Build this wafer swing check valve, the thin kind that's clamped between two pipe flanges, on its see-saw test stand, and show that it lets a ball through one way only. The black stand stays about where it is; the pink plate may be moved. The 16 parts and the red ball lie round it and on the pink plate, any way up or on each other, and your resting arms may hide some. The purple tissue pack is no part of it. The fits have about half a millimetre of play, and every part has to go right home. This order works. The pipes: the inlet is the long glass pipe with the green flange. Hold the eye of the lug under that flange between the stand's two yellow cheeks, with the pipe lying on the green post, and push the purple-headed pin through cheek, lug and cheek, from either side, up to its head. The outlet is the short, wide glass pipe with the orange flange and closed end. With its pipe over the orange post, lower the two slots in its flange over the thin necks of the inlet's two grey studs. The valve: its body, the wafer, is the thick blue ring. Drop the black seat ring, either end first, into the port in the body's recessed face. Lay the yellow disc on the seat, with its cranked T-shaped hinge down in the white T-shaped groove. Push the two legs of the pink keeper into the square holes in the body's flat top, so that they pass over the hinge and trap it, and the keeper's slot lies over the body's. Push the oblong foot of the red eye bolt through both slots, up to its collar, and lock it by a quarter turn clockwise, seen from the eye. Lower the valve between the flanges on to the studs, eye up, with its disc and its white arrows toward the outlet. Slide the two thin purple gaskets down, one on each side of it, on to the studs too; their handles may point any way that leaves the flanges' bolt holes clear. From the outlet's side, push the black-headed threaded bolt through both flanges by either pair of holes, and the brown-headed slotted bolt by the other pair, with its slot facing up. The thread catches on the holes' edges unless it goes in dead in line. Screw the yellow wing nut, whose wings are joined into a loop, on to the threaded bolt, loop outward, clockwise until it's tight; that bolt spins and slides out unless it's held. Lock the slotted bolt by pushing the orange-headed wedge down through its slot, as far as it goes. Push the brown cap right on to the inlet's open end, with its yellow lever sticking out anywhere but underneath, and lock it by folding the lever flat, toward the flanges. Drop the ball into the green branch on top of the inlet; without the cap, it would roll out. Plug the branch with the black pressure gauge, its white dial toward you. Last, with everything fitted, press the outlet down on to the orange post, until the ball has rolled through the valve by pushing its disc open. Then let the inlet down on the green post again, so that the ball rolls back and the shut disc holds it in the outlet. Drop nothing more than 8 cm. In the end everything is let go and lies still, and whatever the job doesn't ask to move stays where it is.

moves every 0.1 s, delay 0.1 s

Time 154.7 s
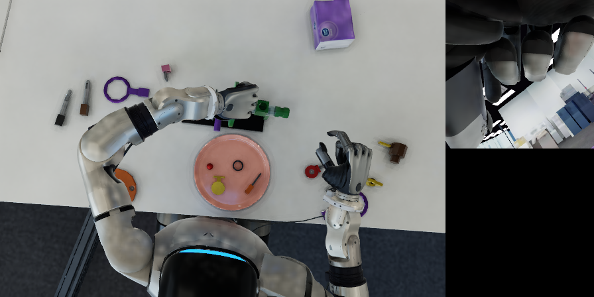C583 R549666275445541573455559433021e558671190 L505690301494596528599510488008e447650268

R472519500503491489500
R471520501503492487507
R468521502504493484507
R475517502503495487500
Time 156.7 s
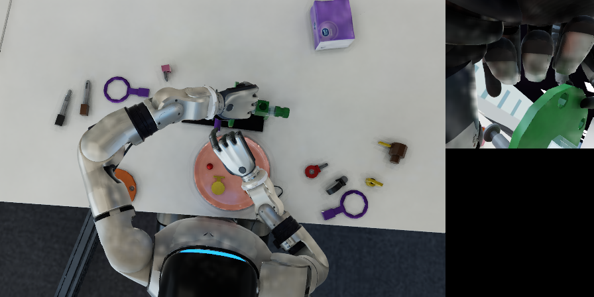C583 R497702281481564575559568457035e546690213 L505690301493596528599510488008e447650268

R481516501505490493500
R482519502505490493500e496500521
R483515501505491495500e498499520
R487511502503493498500
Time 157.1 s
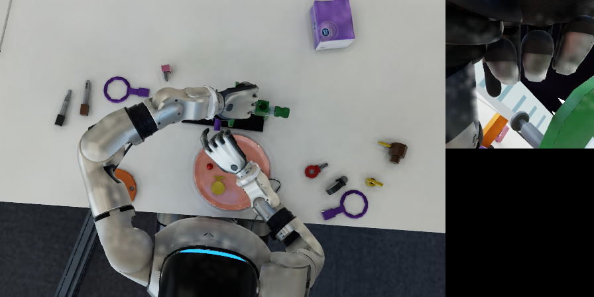C583 R491709283479560577572563470035e544690218 L505690301493596528599510488008e447650268

R491509504501496499500
R492505504501496500500
R493501504501497501500
R493499504
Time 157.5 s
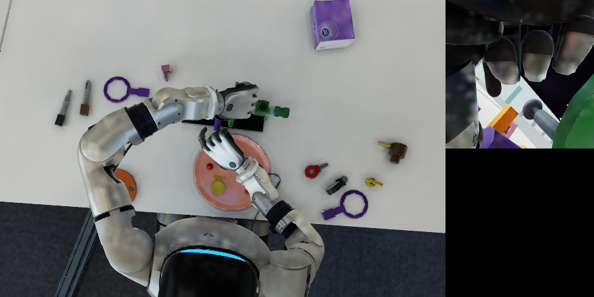C583 R491712284479560577574561472035e543690222 L505690301493596528599510488008e447650268

R493497505e500497513
R494495506e501496513
R494496504
R495497505
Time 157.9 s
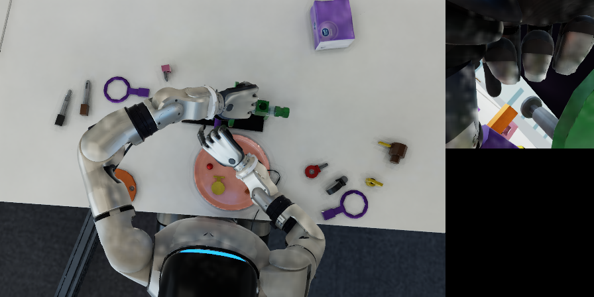C583 R491712286478560577574562473035e544689225 L505690301493596528599510488008e447650268

R496496504
R496497504
R496496503
R496496503
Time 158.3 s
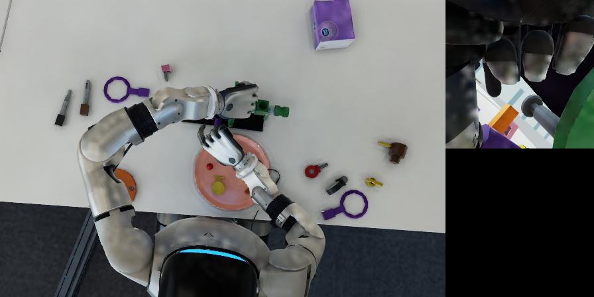C583 R490712286477560576574562474035e543689226 L505690301493596528599510488008e447650268

R496496503
R496496503
R498496502
R498497502
R499497502
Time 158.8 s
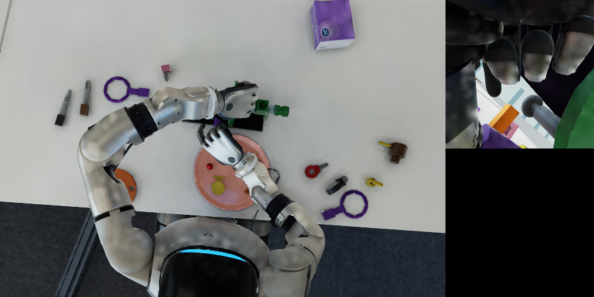C583 R490712286477561576574562473035e543689226 L505690301493596528599511488008e447650268

R499497501
R499498501
R500498501
R500498501
R500498500
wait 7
L500500499500500500514
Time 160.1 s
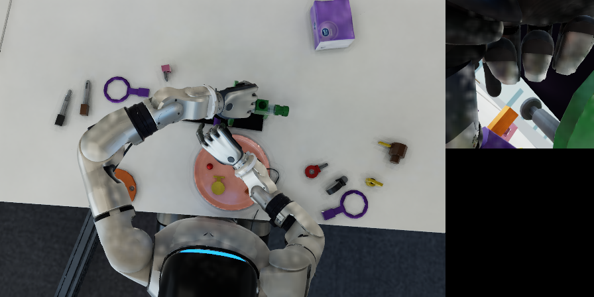C583 R490712287477560576574562473036e543689227 L505690301493596528599511488008e447650268

L500500499500500500512
L500500499500500500507
R500502500 L499499503
R500503499 L499499504
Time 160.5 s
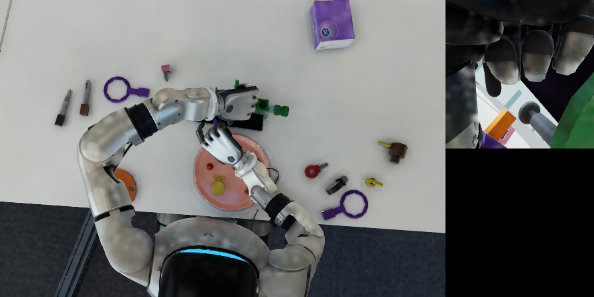C583 R490711287477559577573563474036e543689227 L505691300493596528598511487013e447650268

R500503499 L499499503
R500503500 L499500502
R500503500
R500503499
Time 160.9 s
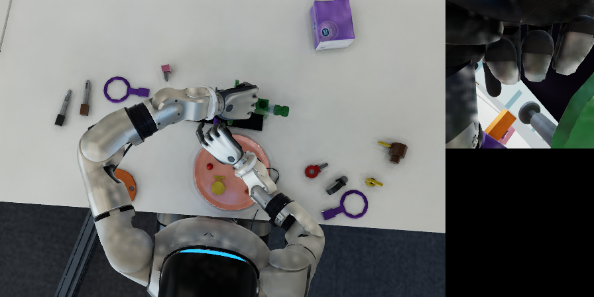C583 R490711287477559577573563474036e543689227 L505690301494596528599510487013e447650268

R500502499
R501501500
R501501500
R500499488
R500495477499501501500
R510479471499502509500
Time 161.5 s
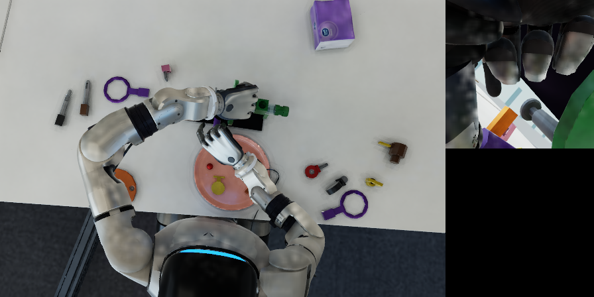C583 R491711286478561576573563471036e544688225 L505690301493596528599510488013e447650268

R520466473499503515500
R530459479498505520500
R531456485498506523500
R532459488498506524500
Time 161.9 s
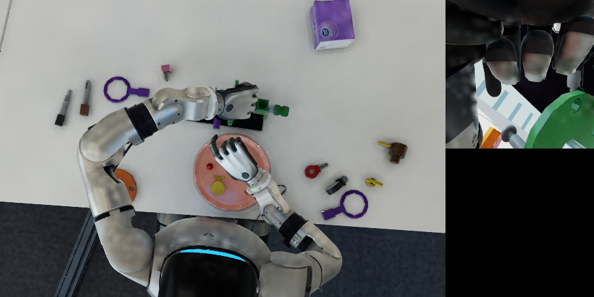C583 R499702277473559576561571466036e552685215 L505690301493596528599510488013e447650268

R533461489498506524500
R534463491497506523500
R534464491497506523500
R534465493497506523500
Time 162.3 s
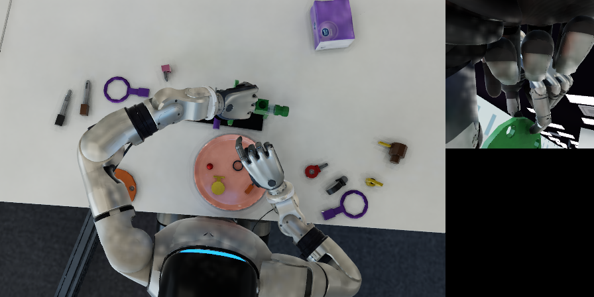C583 R512689274466554577537583459036e559678207 L505690301493596528599510488013e447650268

R534466494497506523500
R535467496498506523500
R535468497498506523500
R536469499497507523500
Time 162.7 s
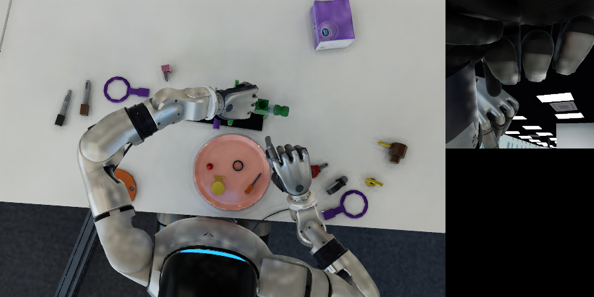C583 R525679272459547578512587453036e564670202 L505690301493596528599510488013e447650268

R536470501497507522500
R537471503498507522500
R538471504498507522500
R539473505498507522500
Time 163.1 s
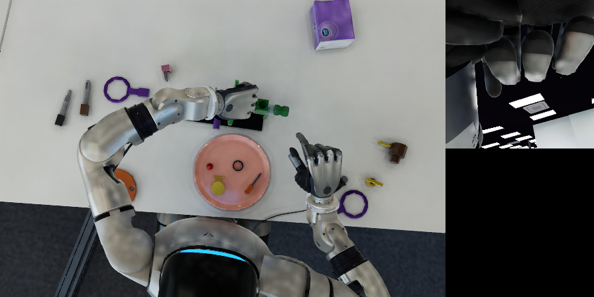C583 R538670273455540580485585449036e566662198 L505690301493596528599510488013e447650268

R539474506498507521500
R527482505500505514500
R527483506499504514500
R530483508498505516500
